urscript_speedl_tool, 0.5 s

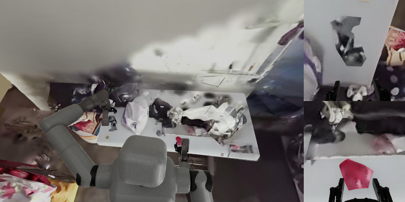R 234 1193 378, 9 61 79, 99 0 -12, 59. L -294 1145 605, -5 99 13, -100 -4 -8, 70. Camera 1227, 2 85 53, 100 -2 0

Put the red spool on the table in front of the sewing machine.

speedl(in_tool([-0.015, -0.004, 0.007, 0.00, 0.00, 0.00]), a=5) # right
rq_move(189) # right
speedl(in_tool([0.000, 0.000, 0.000, 0.00, 0.00, 0.00]), a=5) # left
rq_move(0) # left
